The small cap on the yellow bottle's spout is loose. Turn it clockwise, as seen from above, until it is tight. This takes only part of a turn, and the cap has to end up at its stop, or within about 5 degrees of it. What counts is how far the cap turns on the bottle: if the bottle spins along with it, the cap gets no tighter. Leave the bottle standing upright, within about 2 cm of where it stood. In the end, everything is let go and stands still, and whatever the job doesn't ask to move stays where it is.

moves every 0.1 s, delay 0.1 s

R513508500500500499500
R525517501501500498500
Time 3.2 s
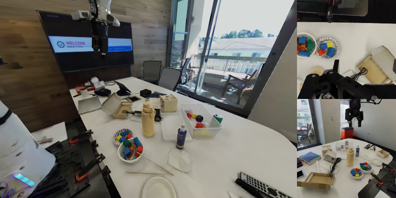C527 R432518396476597492433490574089e384438302

R535523501501500496500
R543528501501500496500
R545529500501499495500
R543528501501499495500
R543529501501499495500
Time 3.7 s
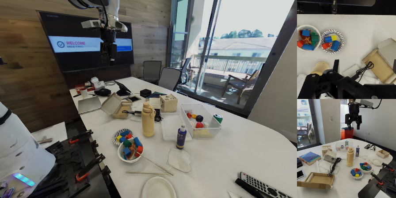C527 R445527397480598493434492574089e388437306

R543529501502499495500
R541528501502499495500
R542529500501499495500
R542530500501499495500
R540529501501499495500
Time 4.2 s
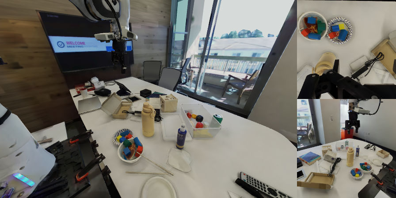C527 R459538397485599495434493575089e395438311

R540530501501499495500
R541531501501499495500
R540530501501499495500
R540532501501498495500
R541533502501498495500
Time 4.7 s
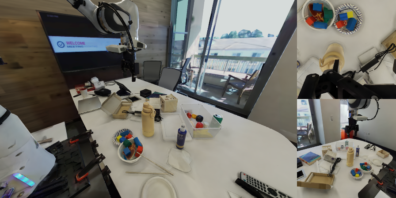C527 R471549397489599497434495575089e402439317

R539532502501498495500
R540533503501499495500
R539532503501499495500
R538530504501499495500
R530522504501499496500
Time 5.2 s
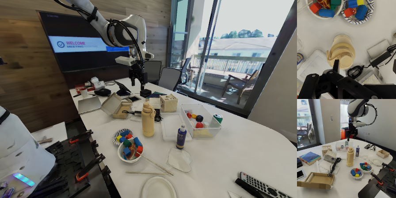C527 R483562397494600498434497575089e409442323

R527519504501498497500
R524516504501498497500
R523514503501498497500
R521512502500499497500
R519510502500499497500
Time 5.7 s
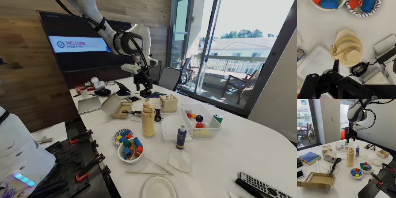C527 R489570398497600500434498575089e415445327

R517508502500499497500
R516507502500499497500
R516507502500499497500
R516507502500499497500
R515506502
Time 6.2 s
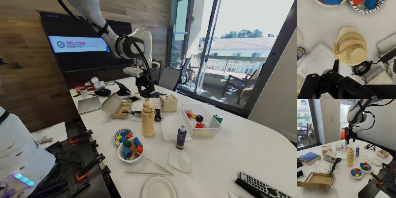C527 R492573398498600500434499575089e418446329

R514503502
R512501501
R511499501
R510499501
R510498501
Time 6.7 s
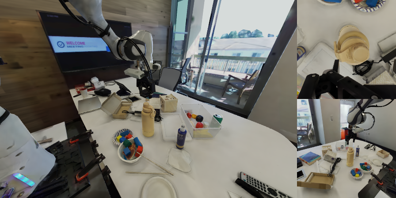C527 R493575398498600500434499575089e419447329

R510499501
R508499501
R505500501
R502500501
R501500500
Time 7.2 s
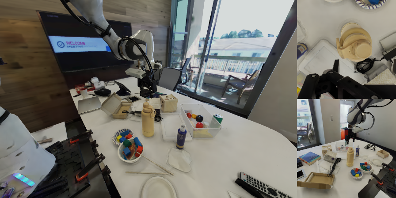C527 R495574398500600500433500574089e419447330

hold
hold
hold
R498503500500500500474
R498506500500500500474
R497508500500500500476
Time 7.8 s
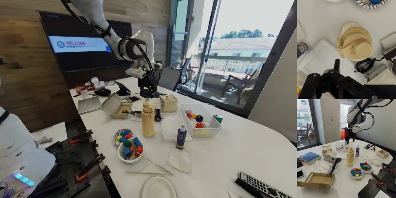C527 R496575398500600500433500574077e420448330

R496510500500500500485
R495511500500500500495
R494511500
R493511500
R492511500
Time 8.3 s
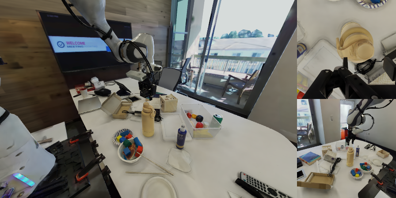C527 R496578399500600500433500574063e421449331

R492510500
R492510500
R492510500
R492511500
R492511500
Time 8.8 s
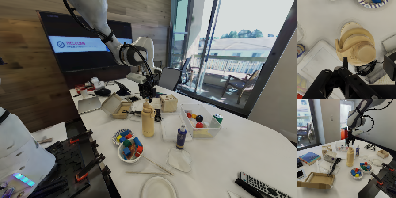C527 R496581399500600500433500574063e422450332

R493511500
R493511500
R493511500
R493511500
R493510499
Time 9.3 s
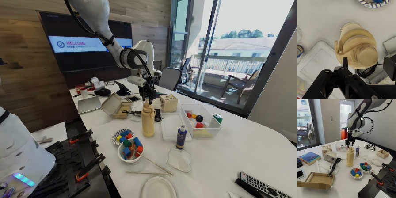C527 R496585399500600500433500574063e424451334

R493506499
R493503499
R493501499
R493500499
R493500499
R493500499
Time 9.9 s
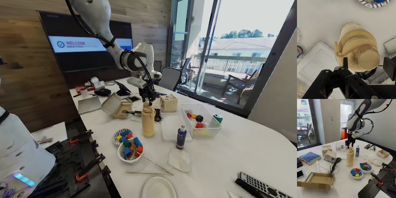C527 R495587399500600500433500574063e425452335

R494499500
R496498499
R498497499
R499496499
R499496499
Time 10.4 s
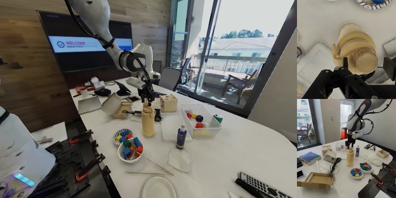C527 R494588399500600500432500574063e424452335

R499497499
hold
hold
hold
hold
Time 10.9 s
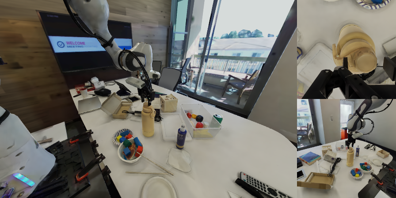C527 R494587398500600500433500574063e424451334

hold
R500501500500500500460
R500501500500500500460
R500501500500500500460
R501501501500500500460
R501501501500500500460
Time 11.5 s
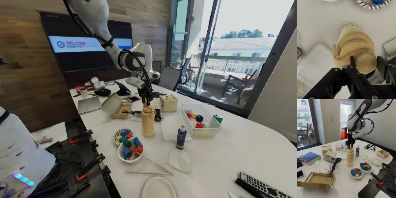C527 R494587398500600500433500574040e424451334

R501501500500500500462
R501501500500500500462
R501501500500500500462
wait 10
R499507498
R497515496
R495522494
R494527493
R492531492
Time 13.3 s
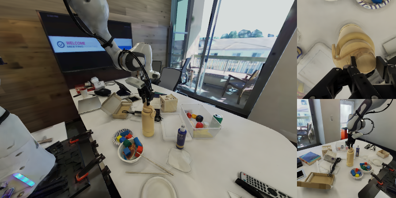C527 R494587399501600501433500574039e423451334

R492533491
R491536490498503502490
R490538489497506503490
R489541488497509504490
R488542487496509504490
